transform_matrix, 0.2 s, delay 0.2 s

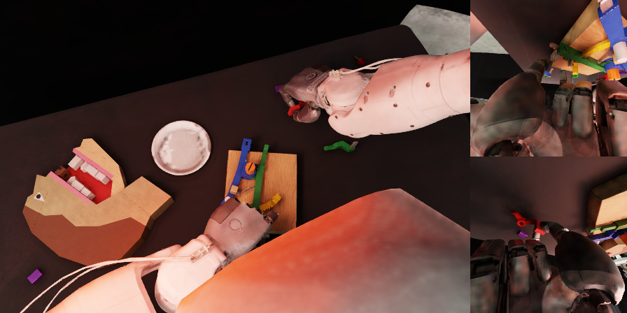R 524 -217 38, 6 1 -100, -99 14 -6, 5, tips -45 -86 191, -45 -99 193, -28 -77 96, -8 -81 89, 9 -88 81. L 284 -36 80, 6 -35 -93, 73 -62 28, 23, tips -53 76 194, -50 108 194, -29 79 95, -10 81 92, 9 87 82. Camera 186 62 801, 34 -14 -93, -37 -93 0
right matrix: -0.136 -0.989 0.061 0.524 -0.990 0.137 0.014 -0.217 -0.022 -0.058 -0.998 0.038; gripper: 0.005; thumb: -0.045 -0.086 0.191; index: -0.045 -0.099 0.193; middle: -0.028 -0.077 0.096; ring: -0.008 -0.081 0.089; little: 0.009 -0.088 0.081
left matrix: 0.680 0.730 0.059 0.284 0.699 -0.623 -0.352 -0.036 -0.221 0.281 -0.934 0.080; gripper: 0.023; thumb: -0.053 0.076 0.194; index: -0.050 0.108 0.194; middle: -0.029 0.079 0.095; ring: -0.010 0.081 0.092; little: 0.009 0.087 0.082

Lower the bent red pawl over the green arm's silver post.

right matrix: -0.137 -0.989 0.063 0.524 -0.990 0.138 0.011 -0.218 -0.020 -0.061 -0.998 0.052; gripper: 0.000; index: -0.044 -0.099 0.192
left matrix: 0.681 0.730 0.058 0.284 0.697 -0.623 -0.354 -0.036 -0.222 0.281 -0.934 0.080; gripper: 0.025
